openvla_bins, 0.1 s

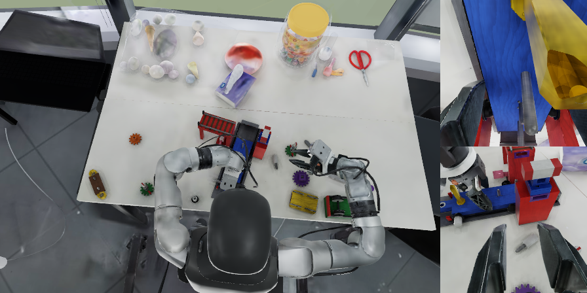R 225 30 896, -77 -20 61, 49 -80 35, 26. L 55 64 1021, 8 12 99, -94 -31 11, 63. Camera 993, 2 -39 -92

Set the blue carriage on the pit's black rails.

128 128 128 128 128 128 79 128 128 126 128 129 128 218
